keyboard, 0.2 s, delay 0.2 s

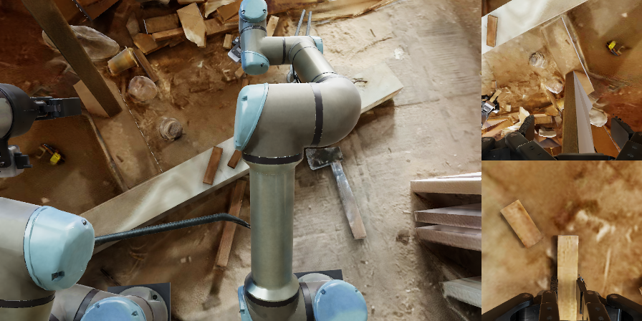R 66 1054 730, 0 99 15, -76 -9 64, 22. L -316 555 284, -4 87 49, -100 0 -8, 87. Camera 1067, 4 95 32, 100 -4 0

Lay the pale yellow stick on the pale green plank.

R> d8 r39 s16 k1 q2 l1 x22
